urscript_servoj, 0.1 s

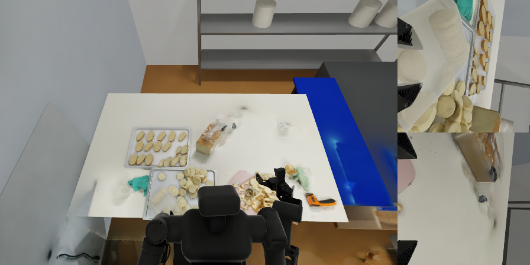R joints 25 -11 -32 -156 -3 72 43, 373 -325 199, 79 23 -57, 28 -96 -1, 108. L joints 64 16 -4 -99 18 -45 2, 152 277 27, 96 0 -27, 4 -99 12, 50. Camera -116 47 1403, 53 3 -85, 2 -100 -2
servoj([0.4384, -0.1960, -0.5551, -2.7264, -0.0514, 1.2509, 0.7491]) # right
rq_move(0) # right
servoj([1.1121, 0.2731, -0.0757, -1.7253, 0.3143, -0.7767, 0.0304]) # left
rq_move(137) # left

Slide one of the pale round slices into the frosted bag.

servoj([1.1061, 0.1696, -0.0715, -1.7804, 0.2179, -0.7028, 0.1678]) # left
rq_move(141) # left
